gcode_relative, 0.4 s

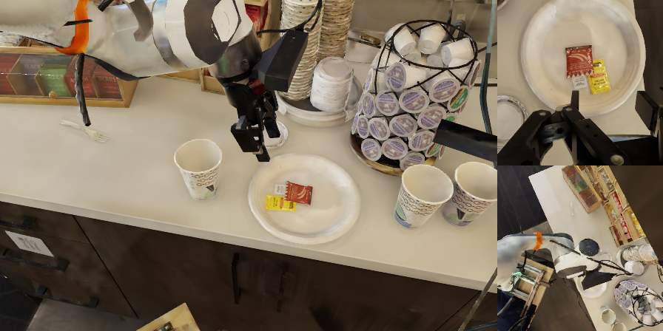R 531 208 153, 19 -31 -93, -76 -64 6, 61. Camera 252 -195 691, 32 55 -77, 86 -51 -1

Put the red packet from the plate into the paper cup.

G91 G1 X40.3 Y-35.5 Z-33.0 A12.3 B8.0 C3.0 S61.2
